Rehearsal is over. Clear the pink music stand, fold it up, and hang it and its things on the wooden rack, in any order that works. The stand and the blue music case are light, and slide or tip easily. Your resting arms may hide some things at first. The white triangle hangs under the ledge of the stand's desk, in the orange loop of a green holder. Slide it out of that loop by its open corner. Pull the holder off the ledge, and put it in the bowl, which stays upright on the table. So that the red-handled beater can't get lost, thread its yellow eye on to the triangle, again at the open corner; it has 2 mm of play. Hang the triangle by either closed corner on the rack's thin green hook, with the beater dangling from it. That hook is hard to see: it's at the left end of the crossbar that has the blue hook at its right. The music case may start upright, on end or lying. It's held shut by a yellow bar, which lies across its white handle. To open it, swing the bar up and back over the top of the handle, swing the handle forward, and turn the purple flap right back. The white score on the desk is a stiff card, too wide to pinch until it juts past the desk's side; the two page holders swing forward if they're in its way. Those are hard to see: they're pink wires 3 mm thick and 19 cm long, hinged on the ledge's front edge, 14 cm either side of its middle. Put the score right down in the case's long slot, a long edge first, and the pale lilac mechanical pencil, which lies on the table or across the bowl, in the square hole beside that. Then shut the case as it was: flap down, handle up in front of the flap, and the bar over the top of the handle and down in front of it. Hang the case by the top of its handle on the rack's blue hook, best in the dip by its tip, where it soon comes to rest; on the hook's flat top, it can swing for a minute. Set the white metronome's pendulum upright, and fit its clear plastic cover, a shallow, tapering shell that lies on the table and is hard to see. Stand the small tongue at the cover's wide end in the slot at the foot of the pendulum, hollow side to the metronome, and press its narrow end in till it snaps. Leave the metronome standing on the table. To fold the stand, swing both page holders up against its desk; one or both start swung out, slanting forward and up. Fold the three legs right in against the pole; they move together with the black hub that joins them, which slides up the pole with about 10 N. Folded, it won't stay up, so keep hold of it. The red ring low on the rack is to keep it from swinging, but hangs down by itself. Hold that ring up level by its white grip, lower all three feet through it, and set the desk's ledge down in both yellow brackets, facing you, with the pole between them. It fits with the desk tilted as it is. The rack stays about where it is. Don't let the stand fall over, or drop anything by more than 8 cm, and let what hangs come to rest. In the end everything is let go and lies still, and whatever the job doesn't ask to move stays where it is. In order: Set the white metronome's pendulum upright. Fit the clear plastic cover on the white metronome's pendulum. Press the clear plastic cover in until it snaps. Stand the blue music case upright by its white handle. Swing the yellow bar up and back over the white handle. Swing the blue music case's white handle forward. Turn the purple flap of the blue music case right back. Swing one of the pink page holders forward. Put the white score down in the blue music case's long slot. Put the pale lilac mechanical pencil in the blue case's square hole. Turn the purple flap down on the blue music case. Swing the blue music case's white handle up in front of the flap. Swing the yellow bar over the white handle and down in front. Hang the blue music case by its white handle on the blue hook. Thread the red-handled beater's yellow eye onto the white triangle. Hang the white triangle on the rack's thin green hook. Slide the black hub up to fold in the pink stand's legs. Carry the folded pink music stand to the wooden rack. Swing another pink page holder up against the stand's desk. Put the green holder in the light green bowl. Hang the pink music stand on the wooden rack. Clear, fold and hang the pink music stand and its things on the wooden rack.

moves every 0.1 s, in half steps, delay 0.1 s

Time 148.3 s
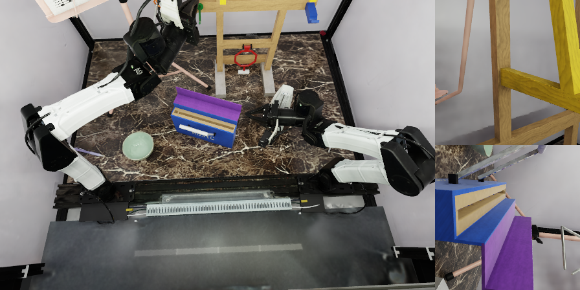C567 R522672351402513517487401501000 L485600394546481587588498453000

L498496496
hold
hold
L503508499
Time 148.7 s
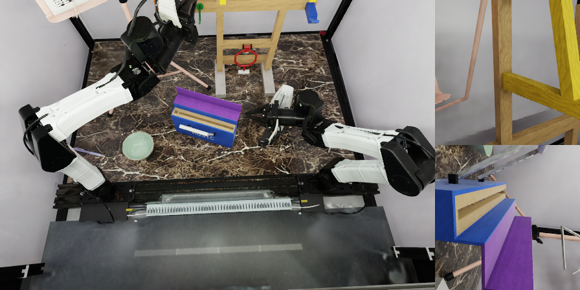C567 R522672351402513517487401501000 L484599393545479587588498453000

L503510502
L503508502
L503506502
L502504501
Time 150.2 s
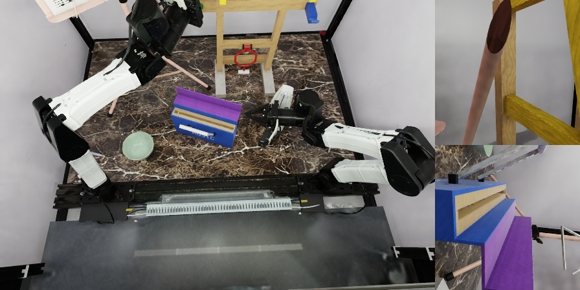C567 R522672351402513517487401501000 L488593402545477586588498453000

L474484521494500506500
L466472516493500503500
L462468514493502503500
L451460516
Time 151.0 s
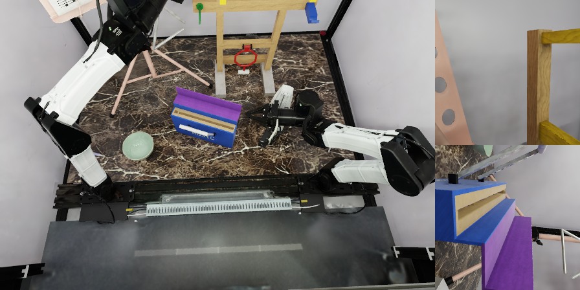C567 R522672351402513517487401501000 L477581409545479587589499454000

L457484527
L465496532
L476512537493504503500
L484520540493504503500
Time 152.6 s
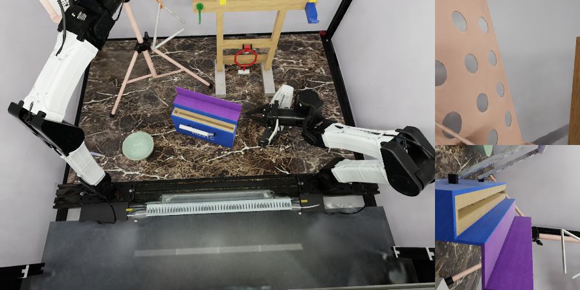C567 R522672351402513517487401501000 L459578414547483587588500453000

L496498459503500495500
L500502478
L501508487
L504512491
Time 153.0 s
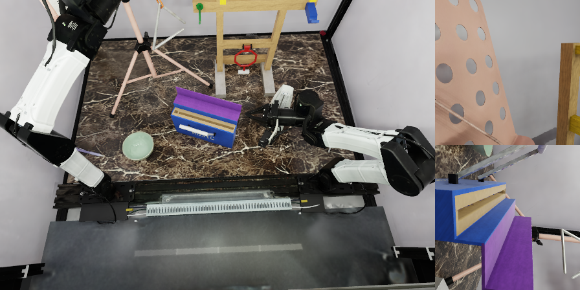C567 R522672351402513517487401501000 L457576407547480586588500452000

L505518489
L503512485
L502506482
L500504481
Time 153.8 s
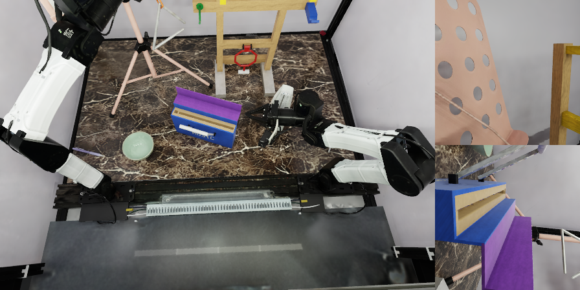C567 R522672351402513517487401501000 L456576402548480586587500452000

L507514507
L507514507
L506512506
L504508505
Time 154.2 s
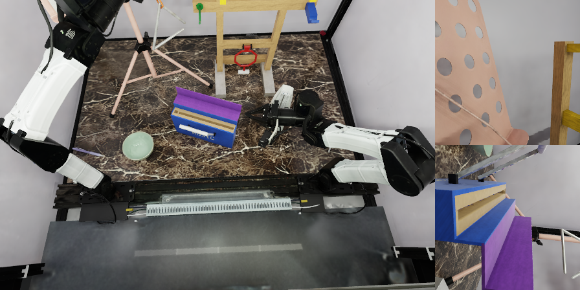C567 R522672351402513517487401501000 L457577403547481586588500452000

L501502503
hold
hold
hold
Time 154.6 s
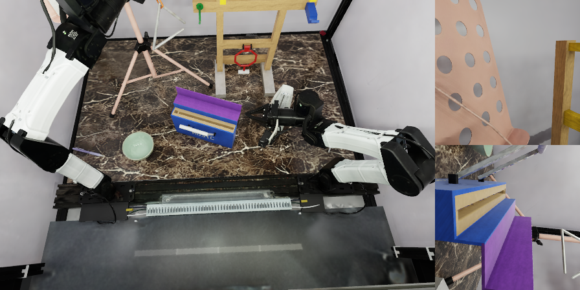C567 R522672351402513517487401501000 L457578403546480587588499453000

hold
L500502496502486501500
L498502489506472502500
L495504482509460504500
L483502479513450506500
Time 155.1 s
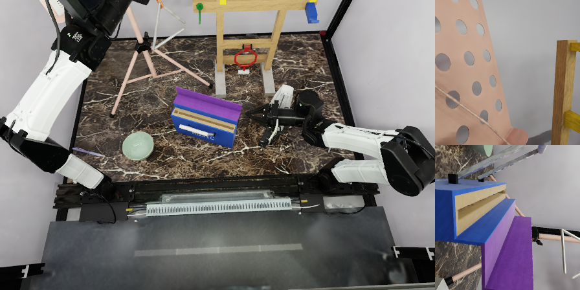C567 R522672351402513517487401501000 L459579402542480589590499457000

L464492474514444504500
L454486472512440503500
L451488466511438502500
L448494462507438500500
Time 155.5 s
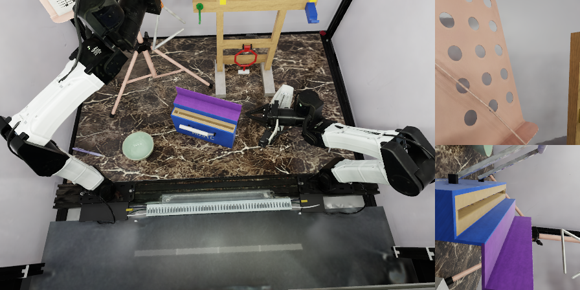C567 R522672351402513517487401501000 L460581398523477595597502477000

L449504457501438498500
L447510454498438496500
L447514449493440493500
L450520451490446493500
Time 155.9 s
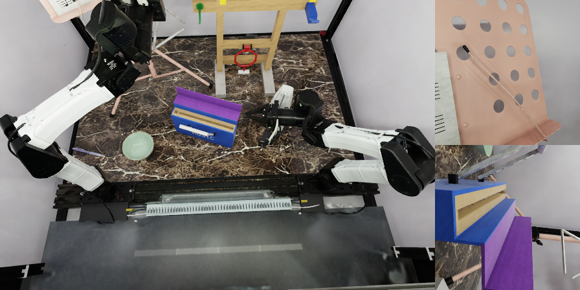C567 R522672351402513517487401501000 L457582390498475597600499502000

L457522460489454495500
L463524469487464499500
L472526477486472500500
L483526482486478503500
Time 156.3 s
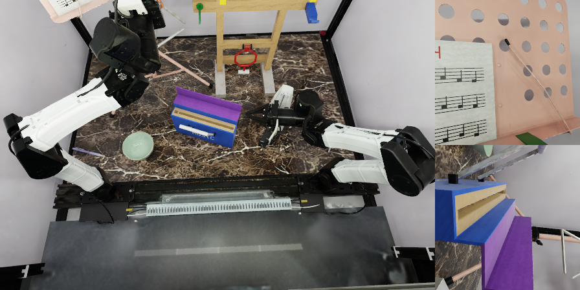C567 R522672351402513517487401501000 L451583383477479595597492522000

L491524485487484506500
L496524488487486506500
L499524490487488509500
L501524491487488509500
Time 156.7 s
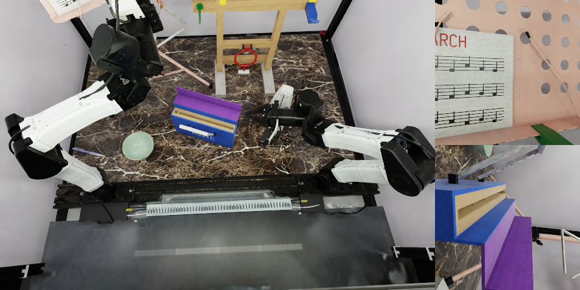C567 R522672351402513517487401501000 L449584379469483593595488530000

L506522494488492511500
L509522501490494512500
L513520506490496515500
L515518510492498516500
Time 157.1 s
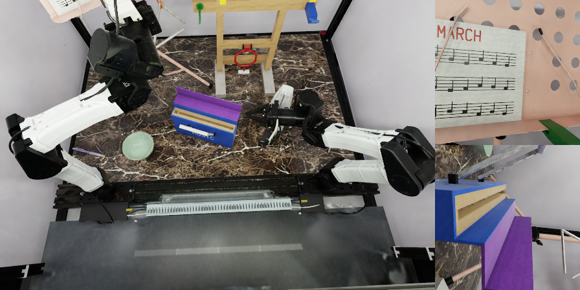C567 R522672351402513517487401501000 L447585377464486592593485534000

L518518512493500519500
L521518511493502519500
L521518511493502519500
L521518511493502519500
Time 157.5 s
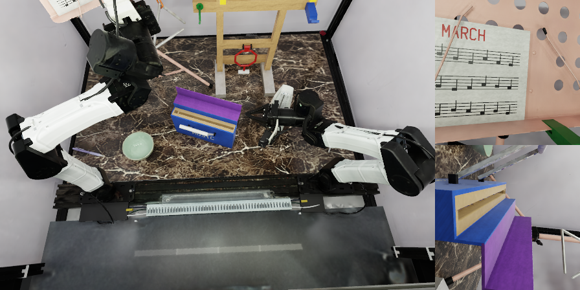C567 R522672351402513517487401501000 L446585377463487592593486535000

L520516510495502516500
L515510507497502512500
L508502505498502506500
L502494501
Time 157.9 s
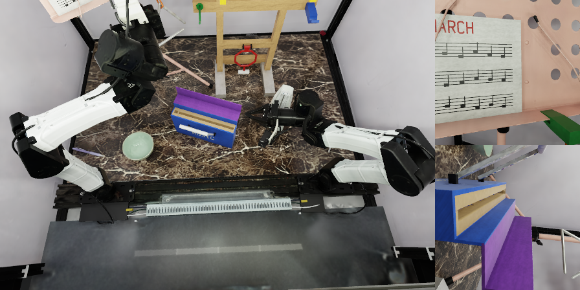C567 R522672351402513517487401501000 L449588378464488592593494536000

L500492500
L498488499505502496500
L497488498504502493500
L495490497504500493500
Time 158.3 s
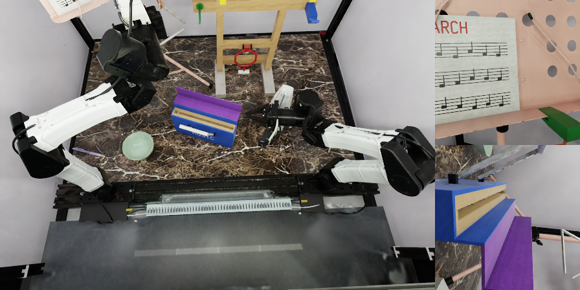C567 R522672351402513517487401501000 L450588379465488593594497535000

L495490497504500493500
L495492497503500495500
L495492497
L497494498
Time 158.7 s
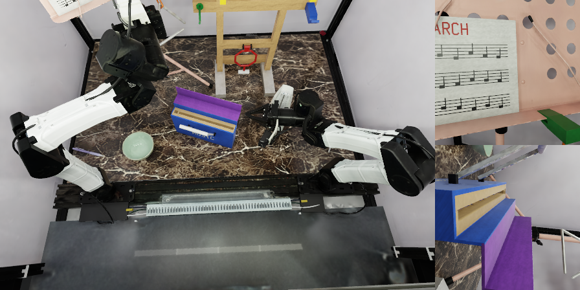C567 R522672351402513517487401501000 L450588378465487593594495535000

L497496498
L497496498
L497496498
L497496498
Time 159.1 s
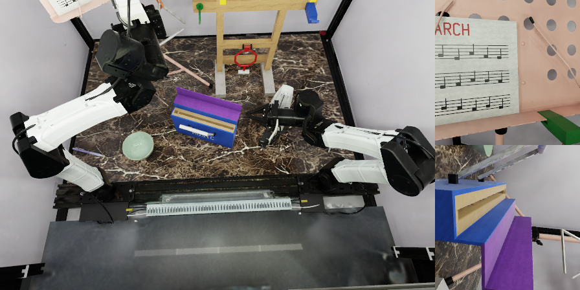C567 R522672351402513517487401501000 L449588378465487593594494535000

L498498499
L498498499
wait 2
L497490527
L497482553
L501478577
L505492596
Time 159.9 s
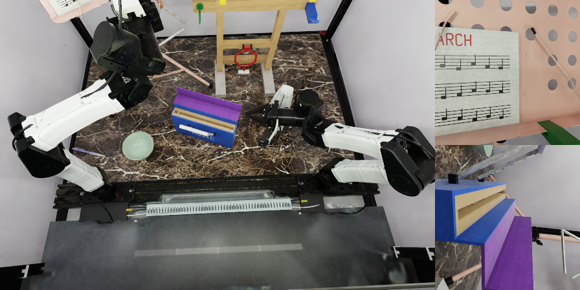C567 R522672351402513517487401501000 L448582380465486592593491534000

L518508605493502507500
L524514606492504509500
L521512604493506507500
L516508601494504506500
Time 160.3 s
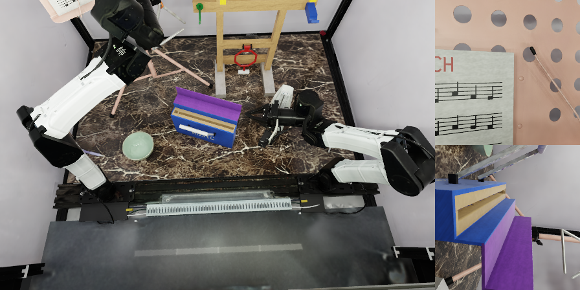C567 R522672351402513517487401501000 L447578394463485592593491536000

L512512574492504505500
L509514568492504505500
L508520562492502505500
L503514562494500501500
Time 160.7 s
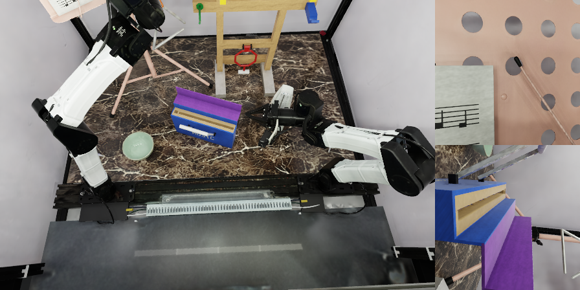C567 R522672351402513517487401501000 L448576404465485593594492534000

L497522560494500501500
L495530552493500503500
L496532540492500505500
L491526532
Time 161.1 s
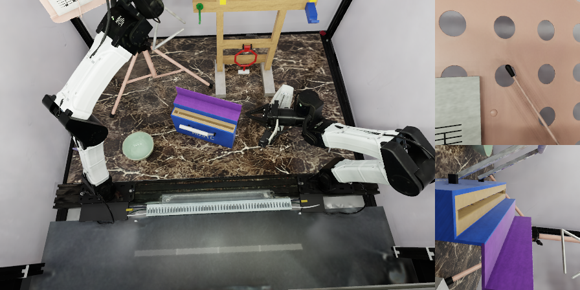C567 R522672351402513517487401501000 L447576411466485593594493533000

L490522530
L489524531
L489524528
L493524526
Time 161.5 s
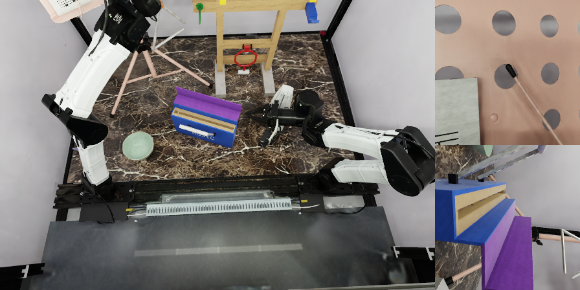C567 R522672351402513517487401501000 L446576413467485593594494532000

L492522523
L493522522
L492524523497496498500
L490522522498496496500
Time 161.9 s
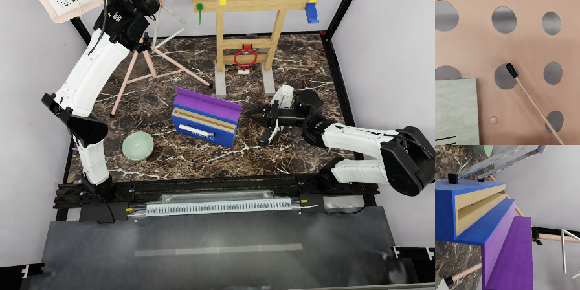C567 R522672351402513517487401501000 L445576414468485593595495532000

L489522524498496496500
L493524522497496498500
L494524520497494498500
L495522518497496498500
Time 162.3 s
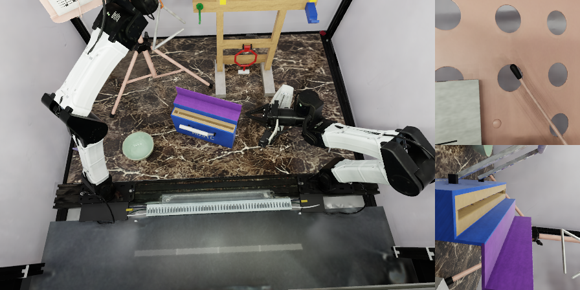C567 R522672351402513517487401501000 L445577415468485593595494532000

L496522517497496498500
L496520517497496498500
L495520516497494498500
L495518516497494498500
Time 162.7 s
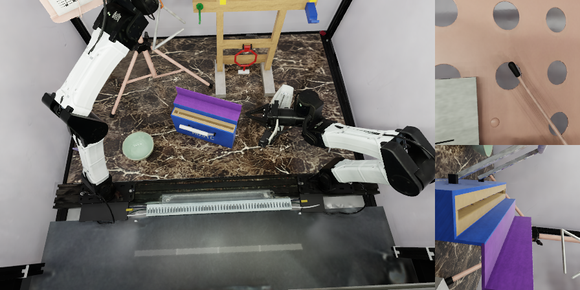C567 R522672351402513517487401501000 L445577416468485593595494532000

L495516511
L493508503
L493500496
L493500496
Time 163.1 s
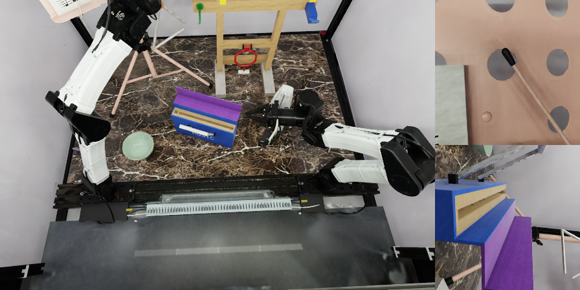C567 R522672351402513517487401501000 L445579418467487593594494533000

L493498496
L495498497
L495498497
L495498497
L495498497
L495498497
L495498497
L495498497
L497498498
L497498498
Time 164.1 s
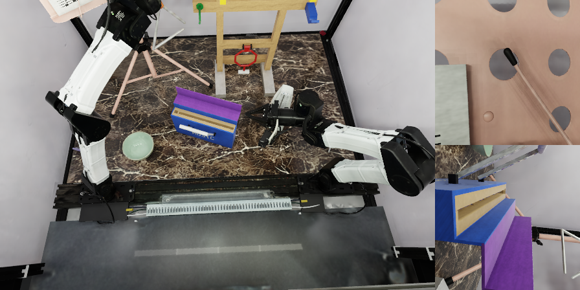C567 R522672351402513517487401501000 L445580418466487593594494533000

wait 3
L498498496
L497498493
L492498490
L487498487
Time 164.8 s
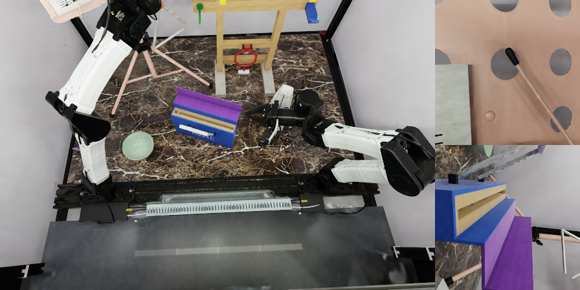C567 R522672351402513517487401501000 L445580418466487593594494534000

L482498484
L480496483
L480492483
L481490485504504498500
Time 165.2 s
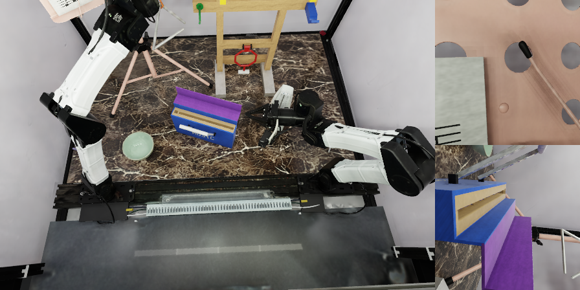C567 R522672351402513517487401501000 L443581416464488593593495535000

L486488489506506499500
L486486489507506497500
L484486487507506497500
L488486490507506497500
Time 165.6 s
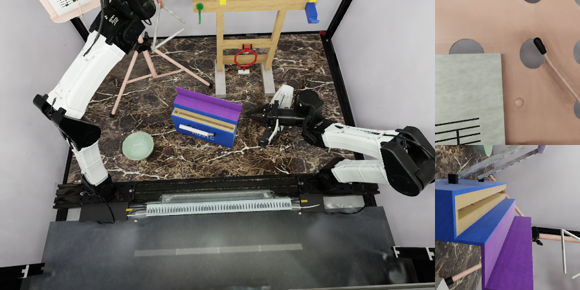C567 R522672351402513517487401501000 L441581414464489593593496536000

L488484492507506497500
L493484496507506497500
L495486497507506497500
L495486497507506497500
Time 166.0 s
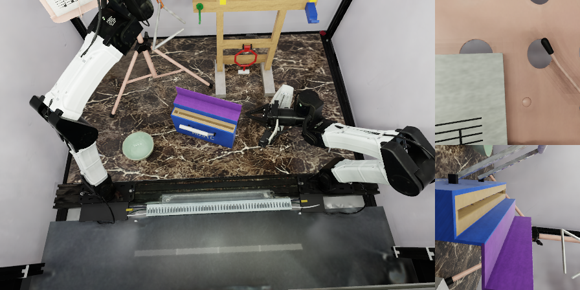C567 R522672351402513517487401501000 L440581413464489593593496536000

L495486497507506497500
L495486497507504497500
L495486497505502496500
L495488497
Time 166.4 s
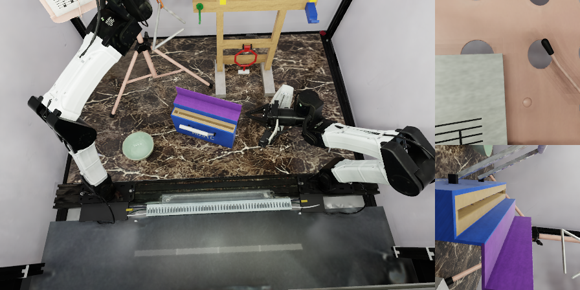C567 R522672351402513517487401501000 L440581413465488593594496535000

L497490498
L497490498
L499492497
L499492497
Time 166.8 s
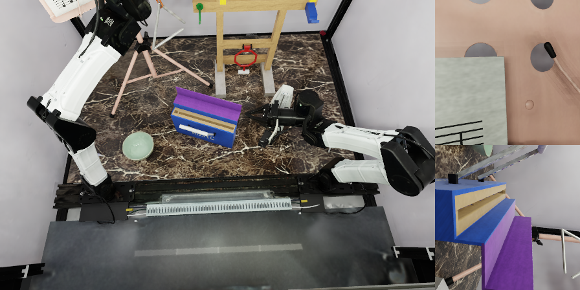C567 R522672351402513517487401501000 L439580413465488593594495535000

L501492498
L501494498
L501494498
hold
hold
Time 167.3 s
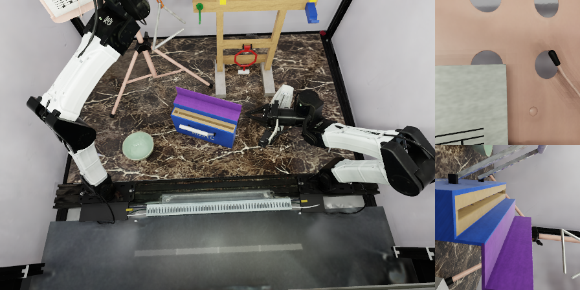C567 R522672351402513517487401501000 L439579413465487593594493534000

L504504500
L504506500
L506508502
L506508502
L506508502
L506508502
L506508502
L504506500
L499506497
L494506494
L489506488
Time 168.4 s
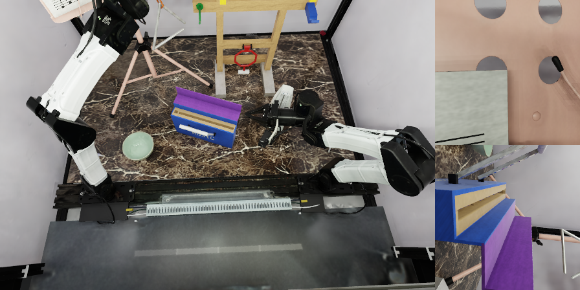C567 R522672351402513517487401501000 L438578413465486593594492534000

L485506486
L482504484
L481502485
L482504488
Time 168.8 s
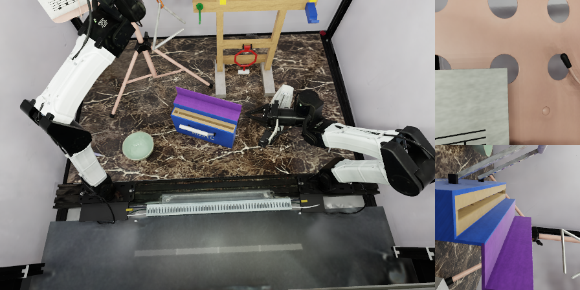C567 R522672351402513517487401501000 L436578410465487593594494534000

L480504490
L479506491
L478506493
L494502487
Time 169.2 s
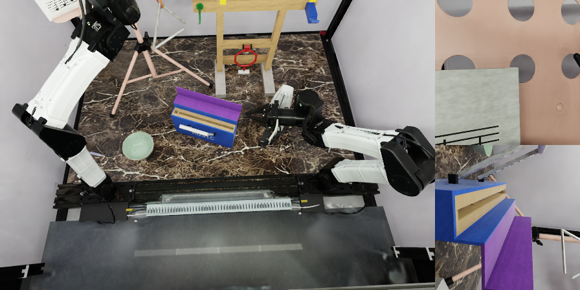C567 R522672351402513517487401501000 L434578408465487593594494535000

L509498482
L522498481
L523502486
L525502487
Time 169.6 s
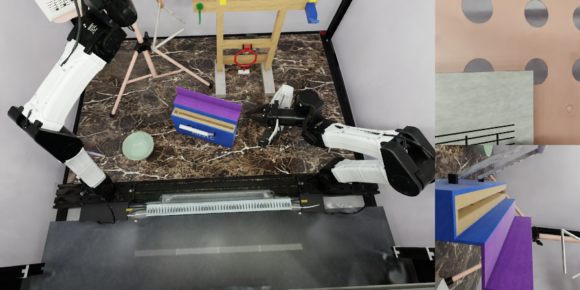C567 R522672351402513517487401501000 L433577405464487592593492535000

L519500489
L519500489
L520498487
L523498486
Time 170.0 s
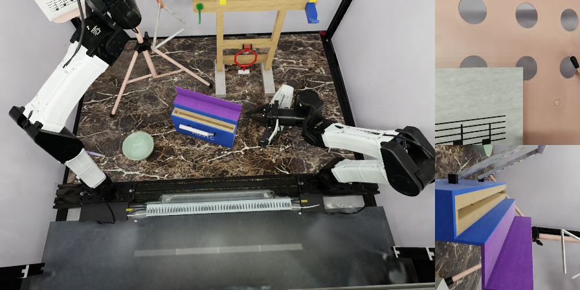C567 R522672351402513517487401501000 L435577403464487592593492535000

L521496485
L515496491
L512496493
L507498497
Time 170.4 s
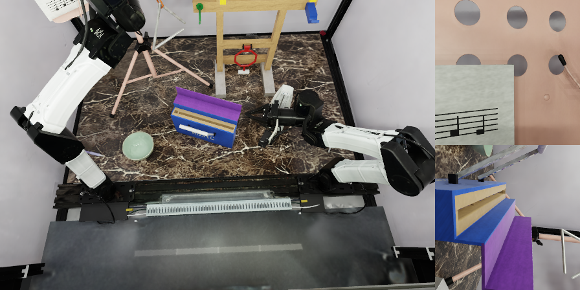C567 R522672351402513517487401501000 L437577402464487592593492535000

L508498498
L508498498
L510498499
L507498500
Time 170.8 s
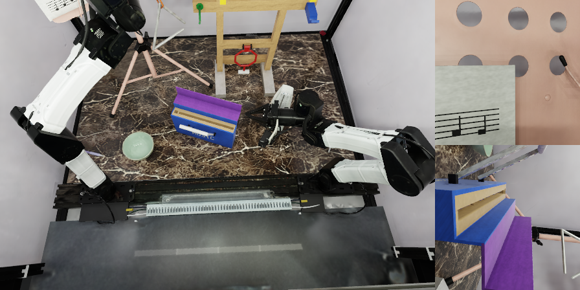C567 R522672351402513517487401501000 L437577401464487592593492536000

L506500502
L503500502
L503500502
L503500502
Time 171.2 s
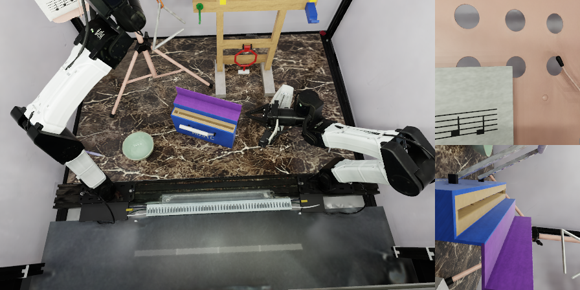C567 R522672351402513517487401501000 L438576401464487592593493536000

L503500502
L503500502
L503500502
hold
L503502502
L503502502
L503502502
L503502502
L503502502
L503502502
hold
L502502501
L503504502
L503504502
L502504501
L507506519
L510510535
L515512550
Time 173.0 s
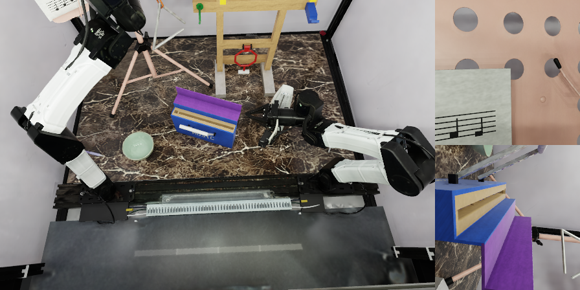C567 R522672351402513517487401501000 L439576401465486592593493535000

L519520560
L500518552
L486514541
L475510527
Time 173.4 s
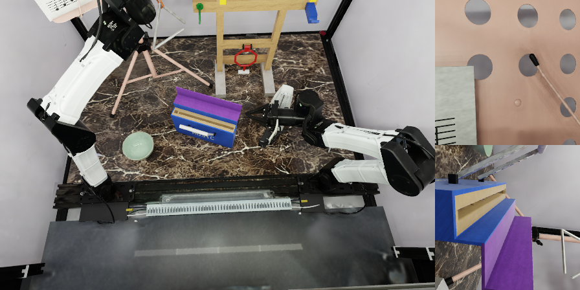C567 R522672351402513517487401501000 L443578409466486593594494534000

L471502522
L476502515
L481502511
L487504509
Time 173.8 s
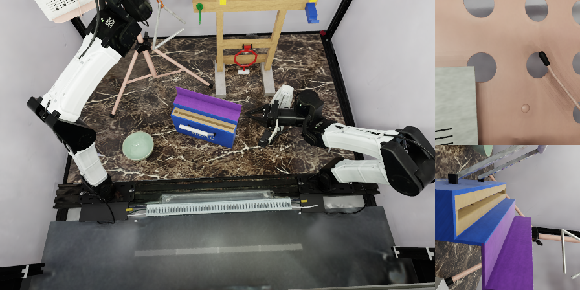C567 R522672351402513517487401501000 L440579412466486593594494534000

L490504505
L483504501
L476504496498500499500
L470504490
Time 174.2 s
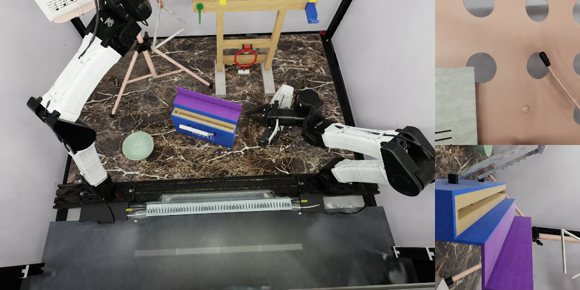C567 R522672351402513517487401501000 L440579412466486593594494533000

L468502484
L464492474
L460484470
L461484472
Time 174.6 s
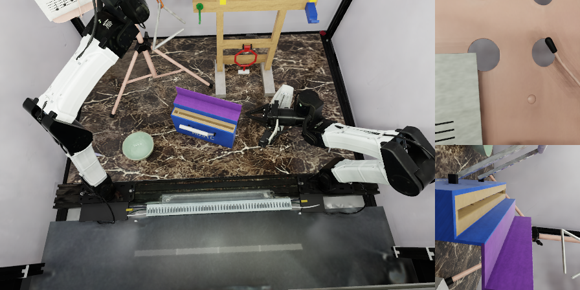C567 R522672351402513517487401501000 L439581412467488594594496533000

L463488476
L466492478
L469494482
L472494484
